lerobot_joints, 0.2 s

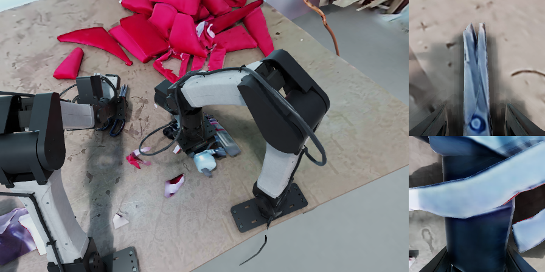R joints 29 96 56 -57 -1 20, 216 -107 38, -10 -3 -99, 16 -99 2, 42. L joints -15 120 64 13 7 7, 491 76 14, 66 -31 -69, -42 -91 1, 47. Camera -123 0 709, 48 -18 -86, -36 -93 0
{"right_j1.pos": 28.7, "right_j2.pos": 95.6, "right_j3.pos": 56.3, "right_j4.pos": -56.6, "right_j5.pos": -1.2, "right_j6.pos": 19.7, "right_grip.pos": 43, "left_j1.pos": -15.2, "left_j2.pos": 120.4, "left_j3.pos": 64.1, "left_j4.pos": 12.8, "left_j5.pos": 7.1, "left_j6.pos": 6.7, "left_grip.pos": 48}

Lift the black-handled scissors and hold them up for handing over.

{"right_j1.pos": 29.6, "right_j2.pos": 97.5, "right_j3.pos": 56.8, "right_j4.pos": -49.9, "right_j5.pos": -0.3, "right_j6.pos": 21.7, "right_grip.pos": 0, "left_j1.pos": -15.1, "left_j2.pos": 120.6, "left_j3.pos": 64.0, "left_j4.pos": 12.2, "left_j5.pos": 7.2, "left_j6.pos": 6.7, "left_grip.pos": 47}
